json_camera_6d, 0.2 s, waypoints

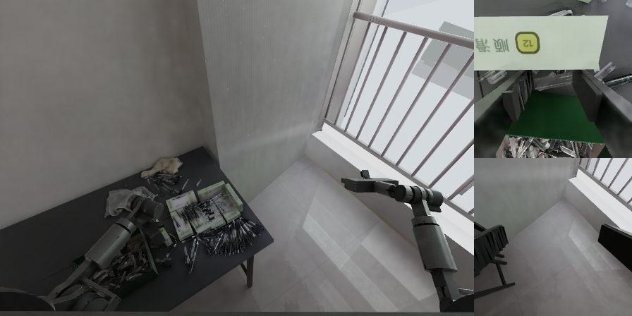R 532 101 1021, 0 -4 100, 100 -1 0, 96. L -364 370 1037, 4 70 71, 65 52 -55, 40. Base. Camera 1055, -3 -70 -72
{"right": {"position": [0.532, 0.101, 1.021], "rotation": [-0.009, -0.999, -0.044, 1.000, -0.009, -0.003], "gripper": 0.096}, "left": {"position": [-0.364, 0.370, 1.037], "rotation": [0.757, -0.487, 0.437, 0.653, 0.525, -0.546], "gripper": 0.040}, "base": [0.000, 0.000, 0.000]}

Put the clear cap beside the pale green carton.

{"right": {"position": [0.532, 0.101, 1.021], "rotation": [-0.009, -0.999, -0.044, 1.000, -0.009, -0.003], "gripper": 0.096}, "left": {"position": [-0.363, 0.386, 1.053], "rotation": [0.747, -0.489, 0.450, 0.664, 0.520, -0.537], "gripper": 0.038}, "base": [0.000, 0.000, 0.001]}
